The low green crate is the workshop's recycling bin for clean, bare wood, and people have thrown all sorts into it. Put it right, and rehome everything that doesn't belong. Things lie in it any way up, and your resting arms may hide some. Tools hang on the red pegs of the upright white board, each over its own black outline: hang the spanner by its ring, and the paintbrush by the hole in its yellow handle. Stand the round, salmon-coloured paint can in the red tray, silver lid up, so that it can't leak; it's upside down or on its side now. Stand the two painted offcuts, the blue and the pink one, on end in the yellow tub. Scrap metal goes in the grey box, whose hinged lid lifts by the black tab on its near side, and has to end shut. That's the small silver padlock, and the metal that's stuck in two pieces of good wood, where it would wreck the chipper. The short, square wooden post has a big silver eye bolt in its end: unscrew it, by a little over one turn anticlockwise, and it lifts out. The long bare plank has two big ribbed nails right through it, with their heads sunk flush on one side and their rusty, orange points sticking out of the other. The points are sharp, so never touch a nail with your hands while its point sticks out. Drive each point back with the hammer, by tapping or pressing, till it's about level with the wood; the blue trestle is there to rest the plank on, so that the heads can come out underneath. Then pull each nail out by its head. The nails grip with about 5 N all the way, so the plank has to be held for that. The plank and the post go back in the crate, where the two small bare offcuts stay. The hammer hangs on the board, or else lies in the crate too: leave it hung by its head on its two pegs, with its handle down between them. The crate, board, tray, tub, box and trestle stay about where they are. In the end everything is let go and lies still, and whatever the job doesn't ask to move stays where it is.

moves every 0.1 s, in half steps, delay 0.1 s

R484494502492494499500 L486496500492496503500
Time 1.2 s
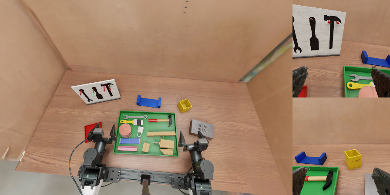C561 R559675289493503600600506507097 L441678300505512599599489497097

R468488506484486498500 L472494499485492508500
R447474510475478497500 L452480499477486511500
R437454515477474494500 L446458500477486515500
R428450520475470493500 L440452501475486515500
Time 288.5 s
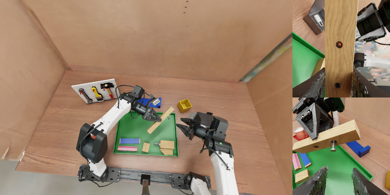C561 R542665300426538555562508578035 L518666304586537465511419442039

R469500495497496508500
R471502495495496507500
R475500497496498504500
R486498498
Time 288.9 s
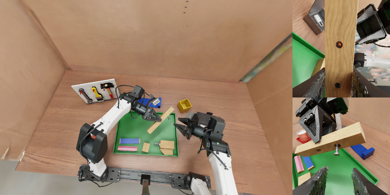C561 R539665300424536553560510579035 L518666304586537465511419442039

R492496497500500504500
R493496495
R493496495
R491496493
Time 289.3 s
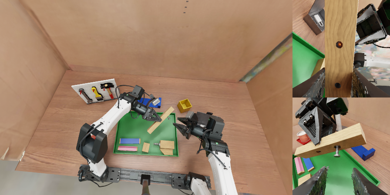C561 R538665300424536554561511579035 L518666304586537465511419442039

R493494495
R493494495
R493494495
R491496495
R493496495
R493496495
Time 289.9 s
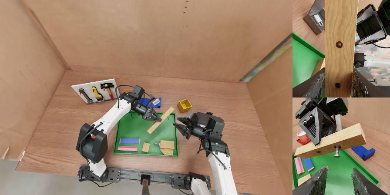C561 R538665300424535554561511579035 L518666304586537465511419442039

R493496495
R493496495
R493496495
R493496495
R493496495
R493498495
R494500497
R494500497
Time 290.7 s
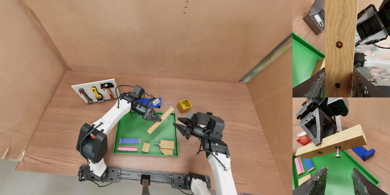C561 R538664300424535554561511579035 L518666304586537465511419442039

R494500499
R496500498
R496498498
R496498498
R496498498
R496500498
R496498498
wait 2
R487508508500498498500
R473516515
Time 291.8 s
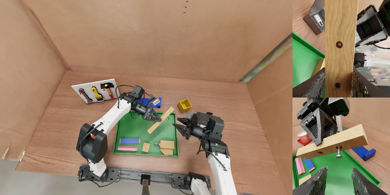C561 R537664300423535554560511579035 L518666304586537465511419442039

R481520514
R486528518492504497500
R486528522492506497500
R484526522492506497500
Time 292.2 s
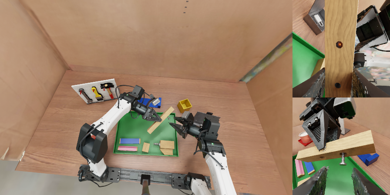C561 R533665301421533552557508581035 L518666304586537465511419442039

R492526519492508499500
R494524517492506499500
R493526513490506499500
R491524513490504499500
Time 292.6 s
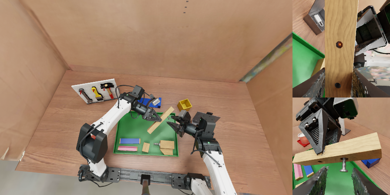C561 R530666303421533552557508581035 L518666304586537465511419442039

R497522512492504499500
R504514514494506499500
R508504513498506498500
R507504511498506498500
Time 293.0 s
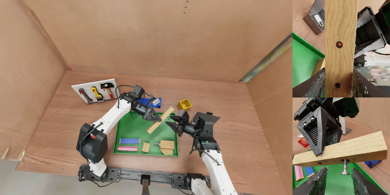C561 R529667304421534551557511581035 L518666304586537465511419442039

R507504511498506498500
R507504511500506498500
R507504511500506496500
R505506511500504496500
